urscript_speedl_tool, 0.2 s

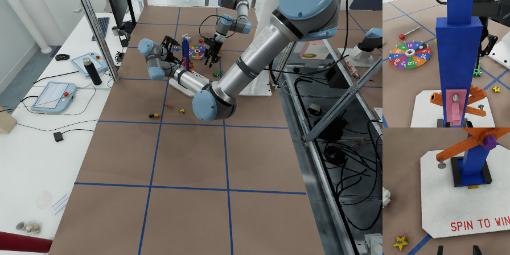R 125 895 1172, -33 90 -29, -68 -1 74, 40. L -76 770 1030, 48 69 54, 75 0 -66, 22. Camera 1006, 0 82 57, 100 0 0

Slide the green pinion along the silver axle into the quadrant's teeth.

speedl(in_tool([-0.162, -0.056, 0.031, -0.11, -0.66, 0.45]), a=5) # right
rq_move(140) # right
speedl(in_tool([0.000, 0.000, 0.000, 0.00, 0.00, 0.00]), a=5) # left
rq_move(192) # left
